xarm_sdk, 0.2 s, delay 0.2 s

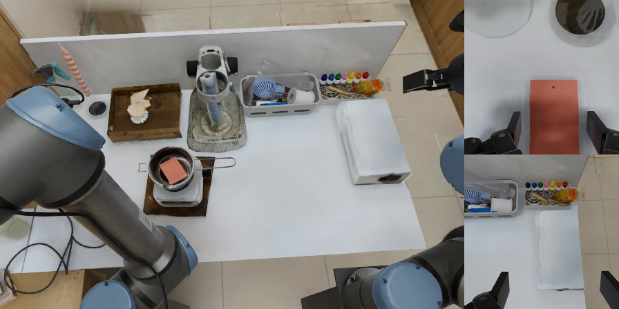R 369 -363 401, 45 1 -89, -1 -100 -2, 87. L 519 514 15, 37 -2 -93, -4 -100 0, 66. Camera -31 48 954, 44 -2 -90, -6 -100 -1
right.set_servo_cartesian([368.6, -362.5, 400.8, -179.0, -26.5, -0.7])
right.set_gripper_position(848)
left.set_servo_cartesian([519.5, 514.1, 15.5, 179.8, -21.5, -1.9])
left.set_gripper_position(637)

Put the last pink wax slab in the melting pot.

right.set_gripper_position(849)
left.set_servo_cartesian([519.6, 514.3, 11.4, 179.7, -21.6, -1.9])
left.set_gripper_position(633)
